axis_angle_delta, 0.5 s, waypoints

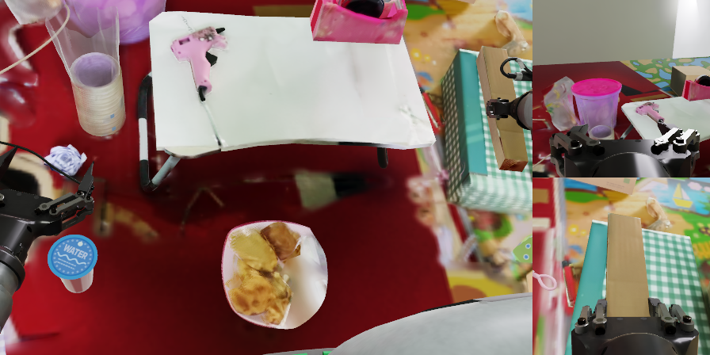R 704 -500 139, 59 -24 -77, -12 -97 21, 50. L 424 340 394, 93 -24 -27, -24 -97 1, 97. Camera 3 205 1080, 49 -17 -86, -9 -99 15

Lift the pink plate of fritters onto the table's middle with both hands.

right position: -0.2 0.0 -0.1; rotation: -0.16 0.78 0.61 0.5; gripper: 7.8
